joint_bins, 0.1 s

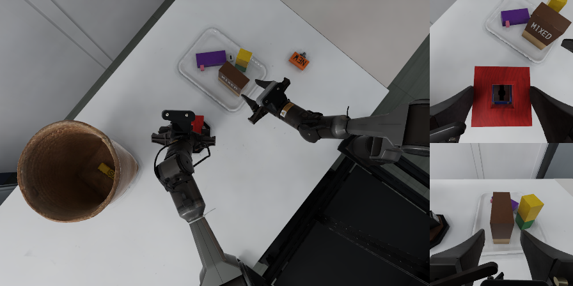R joints 32 99 -31 43 -39 -19, 388 -201 100, 86 -4 -50, -4 -100 0, 58. L joints -27 121 -107 -18 54 32, 457 19 156, 29 -40 -87, -81 -59 0, 87. Camera 335 44 938, 5 -6 -100, -77 -64 0

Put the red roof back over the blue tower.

128 128 128 128 128 128 148 128 128 128 128 128 128 118
